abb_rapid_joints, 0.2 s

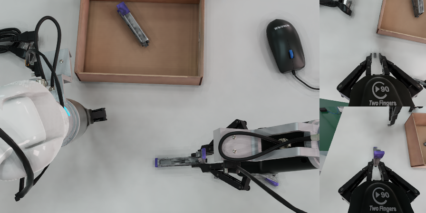R joints 89 -52 -79 51 -59 -69 -1, 404 -64 37, 0 67 -74, 100 0 0, 16. L joints -117 74 117 -79 97 61 -168, 486 155 28, 24 4 -97, 16 -99 0, 26. Camera 299 -2 847, 25 1 -97, 0 -100 -1
T_ROB_R: MoveAbsJ [89.1,-52.3,-79.1,51.5,-58.5,-68.9,-1.0], vmax, fine, tool0;
T_ROB_R: g_MoveTo 16.2;
T_ROB_L: MoveAbsJ [-117.3,74.3,117.3,-79.5,97.2,61.1,-168.1], vmax, fine, tool0;
T_ROB_L: g_MoveTo 26.3;

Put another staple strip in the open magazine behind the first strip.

T_ROB_R: g_MoveTo 0.0;
T_ROB_L: MoveAbsJ [-115.5,74.1,117.6,-78.2,97.9,59.9,-167.6], vmax, fine, tool0;
T_ROB_L: g_MoveTo 25.0;
